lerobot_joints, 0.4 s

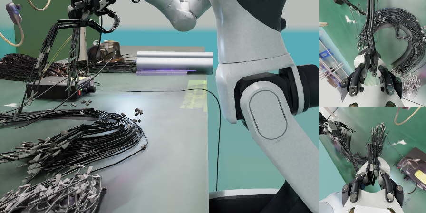R joints -39 -53 53 -116 -24 15 66, 471 -43 330, 51 64 -57, 66 -72 -21, 16. L joints -13 -24 5 -108 59 -56 -22, 460 217 293, 32 -35 -88, -82 37 -45, 6. Camera 194 1339 292, 4 -98 -21, -100 -4 0
{"right_j1.pos": -38.9, "right_j2.pos": -52.7, "right_j3.pos": 53.4, "right_j4.pos": -115.5, "right_j5.pos": -23.6, "right_j6.pos": 14.9, "right_j7.pos": 66.4, "right_grip.pos": 14, "left_j1.pos": -13.0, "left_j2.pos": -24.4, "left_j3.pos": 4.6, "left_j4.pos": -107.9, "left_j5.pos": 59.4, "left_j6.pos": -56.4, "left_j7.pos": -22.2, "left_grip.pos": 5}

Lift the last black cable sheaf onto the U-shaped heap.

{"right_j1.pos": -34.2, "right_j2.pos": -63.0, "right_j3.pos": 45.5, "right_j4.pos": -107.5, "right_j5.pos": -32.1, "right_j6.pos": 18.6, "right_j7.pos": 63.9, "right_grip.pos": 0, "left_j1.pos": -15.7, "left_j2.pos": -19.6, "left_j3.pos": 10.0, "left_j4.pos": -104.0, "left_j5.pos": 70.4, "left_j6.pos": -56.9, "left_j7.pos": -9.4, "left_grip.pos": 0}
